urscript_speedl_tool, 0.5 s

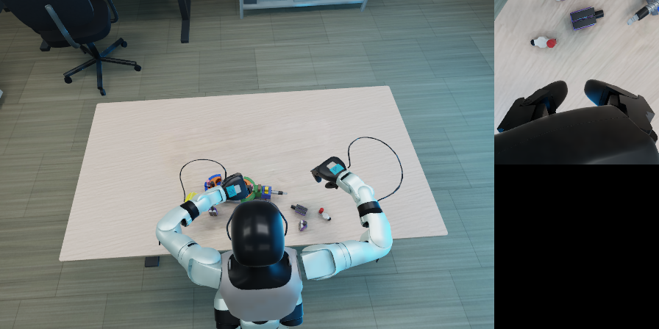R 254 931 424, -1 100 -1, -75 0 66, 20, tips -11 68 125, -10 95 123, -47 42 56. L -56 1002 438, 0 87 50, 100 -3 4, 12, tips 9 71 124, 9 90 127, 46 40 54. Camera 1105, -2 88 47, 100 2 0

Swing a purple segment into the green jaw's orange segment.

speedl(in_tool([0.000, 0.000, 0.000, 0.00, 0.00, 0.00]), a=5) # right
rq_move(188) # right
set_thumb([0.000, 0.000, 0.000]) # right
set_index([0.000, 0.000, 0.000]) # right
set_middle([0.000, 0.000, 0.000]) # right
speedl(in_tool([-0.011, 0.000, 0.021, 0.00, 0.00, 0.00]), a=5) # left
rq_move(255) # left
set_thumb([0.000, 0.000, 0.000]) # left
set_index([0.000, 0.000, 0.000]) # left
set_middle([0.000, 0.000, 0.000]) # left
